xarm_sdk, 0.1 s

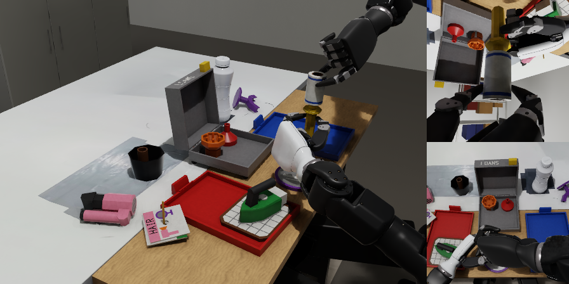R 325 37 242, 70 36 -62, -48 88 -3, 34, tips 21 65 204, 17 121 203, 3 68 134, -20 76 137, -43 84 138. L 329 36 161, -2 -96 29, 100 -1 5, 18, tips 6 91 184, 9 133 180, 20 97 133, 42 104 129, 65 111 125. Camera 57 906 578, 45 -76 -48, -86 -51 1
right.set_servo_cartesian([325.0, 37.3, 242.0, -177.0, 51.8, -148.9])
right.set_gripper_position(304)
right.move_thumb(21.3, 65.3, 204.2)
right.move_index(16.9, 120.6, 202.6)
right.move_middle(3.3, 68.4, 134.4)
right.move_ring(-20.2, 76.2, 136.7)
right.move_little(-43.0, 84.5, 138.0)
left.set_servo_cartesian([329.1, 36.1, 161.0, 9.0, 73.0, -82.0])
left.set_gripper_position(173)
left.move_thumb(6.5, 91.1, 183.6)
left.move_index(9.5, 132.5, 179.9)
left.move_middle(19.6, 96.7, 132.6)
left.move_ring(41.8, 103.6, 128.8)
left.move_little(64.6, 110.9, 125.4)

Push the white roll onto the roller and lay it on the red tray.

right.set_servo_cartesian([325.3, 36.8, 230.9, -177.2, 51.3, -149.4])
right.set_gripper_position(213)
right.move_thumb(21.3, 64.9, 204.2)
right.move_index(16.9, 120.8, 202.6)
left.set_servo_cartesian([329.3, 37.9, 161.2, 10.7, 73.4, -80.3])
left.set_gripper_position(76)
left.move_thumb(6.4, 90.7, 183.7)
left.move_index(9.5, 132.7, 180.0)
